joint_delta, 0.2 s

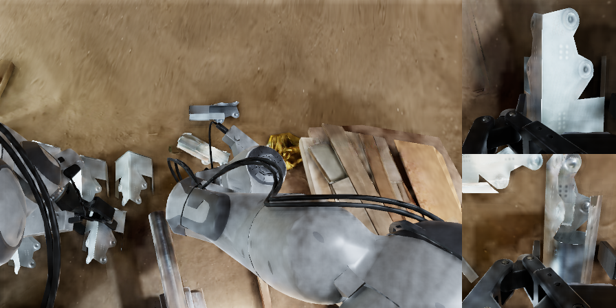R joints 61 29 -11 -127 58 169 -160, 416 110 21, 13 28 -95, -41 -86 -31, 63. L joints -8 11 29 -154 -38 136 47, 298 369 21, -19 -43 -88, -15 90 -40, 88. Camera 86 30 975, 43 7 -90, 15 -99 0

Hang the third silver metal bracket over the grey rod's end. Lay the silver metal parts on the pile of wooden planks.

R500500500500499500500460 L500499501500502500498460
